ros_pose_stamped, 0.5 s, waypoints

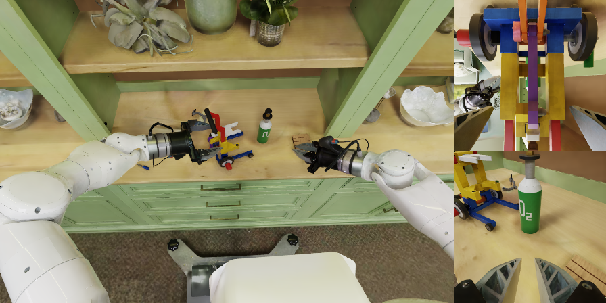R 506 -213 63, 57 66 -50, 76 -66 0, 18. L 540 75 117, 28 -92 -26, 96 29 0, 86. Camera 85 53 809, 50 -2 -87, -5 -100 0
right_pose: {position: {x: 0.5065, y: -0.2126, z: 0.0628}, orientation: {x: -0.788, y: -0.359, z: -0.455, w: 0.209}}
right_gripper: {position: 0.0178}
left_pose: {position: {x: 0.5402, y: 0.0748, z: 0.1173}, orientation: {x: 0.473, y: 0.639, z: -0.361, w: 0.488}}
left_gripper: {position: 0.0859}

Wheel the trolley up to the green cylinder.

right_pose: {position: {x: 0.5065, y: -0.2125, z: 0.0628}, orientation: {x: -0.788, y: -0.359, z: -0.454, w: 0.208}}
right_gripper: {position: 0.0181}
left_pose: {position: {x: 0.5480, y: 0.0527, z: 0.1139}, orientation: {x: 0.473, y: 0.637, z: -0.362, w: 0.490}}
left_gripper: {position: 0.0864}
